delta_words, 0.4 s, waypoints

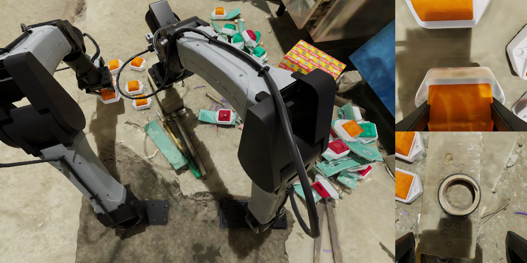R -90 415 357, -28 88 38, 83 2 56, 77. L -348 500 365, -4 100 9, 95 1 31, 42. Camera 563, 1 93 37, 100 -1 0

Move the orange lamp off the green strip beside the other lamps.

R left 6 down 8 away 6 tipaway 1 cw 1 tipright 1 open 1 L left 4 down 6 near 2 ccw 1 tipright 1 close 42
